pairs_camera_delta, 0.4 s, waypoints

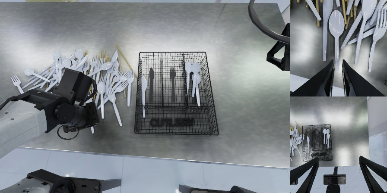R 275 -71 288, 7 -7 100, 100 4 -7, 98. L -189 79 559, -1 23 97, 95 -29 8, 22. Camera 560, -5 -43 -90

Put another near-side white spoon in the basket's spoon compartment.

R: position x=+0 y=+0 z=+0 grip=+1 | L: position x=-1 y=+16 z=+25 rotation rx=-0.9 ry=+0.0 rz=+0.5 grip=+1
